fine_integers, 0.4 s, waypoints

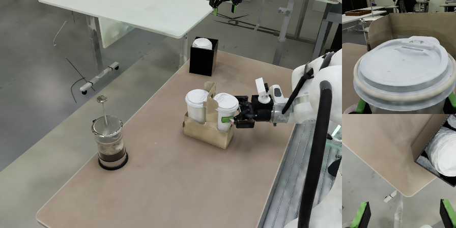R 620 -469 261, 0 -1 -100, 65 76 -1, 82. L 412 42 141, 88 47 -4, 47 -88 0, 78. Camera 175 821 824, 37 -66 -66, -87 -49 0
61993,-46931,26148,10943,29375,-175,8240,41183,4223,14114,-19946,-4977,-19131,7823

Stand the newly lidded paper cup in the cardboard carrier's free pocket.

61991,-46947,26145,10946,29370,-174,8240,41296,4259,12647,-20051,-5044,-18995,7793
